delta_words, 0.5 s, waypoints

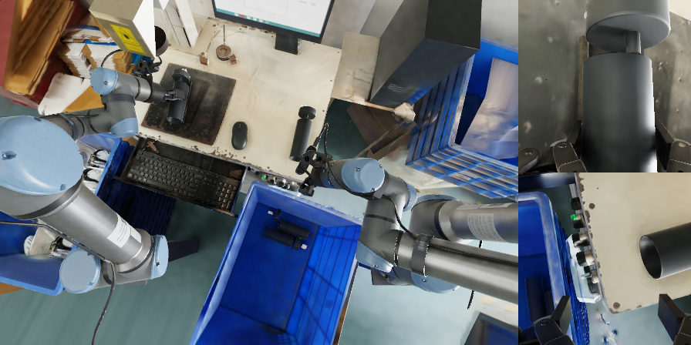R 157 769 187, -23 94 24, 49 -10 87, 77. L -325 832 516, 38 86 35, 92 -37 -10, 61. Camera 868, 0 97 24, 100 0 0

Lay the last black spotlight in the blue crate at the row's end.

R right 28 up 34 away 69 tipnear 10 cw 40 tipleft 13 open 1 L tipaway 0 close 40
